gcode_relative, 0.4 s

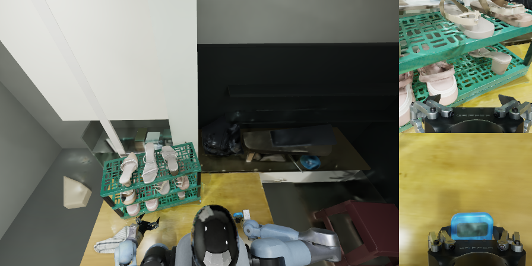R 330 -253 31, 50 4 -87, 8 -100 0, 72. L 293 345 219, 77 -19 -61, -24 -97 -1, 103. Camera -99 44 1394, 69 -2 -72, -2 -100 0

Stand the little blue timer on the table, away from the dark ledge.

T1 G91 G1 X-0.2 Y0.0 Z-4.3 A0.0 B0.0 C0.0 S60.2
